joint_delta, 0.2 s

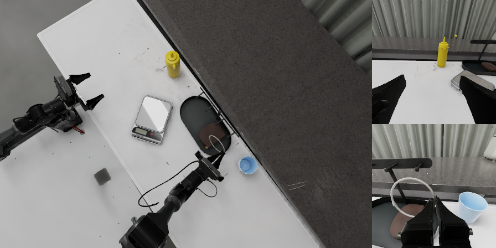R joints 13 110 -39 4 -54 0, 461 -207 133, 97 16 -20, 16 -99 -1, 4. L joints 0 -1 3 -5 13 -1, 186 297 175, 98 1 -17, 1 -100 0, 100. Camera 316 -169 1096, 10 14 -98, 83 -55 0

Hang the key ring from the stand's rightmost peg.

R497500487502439490496
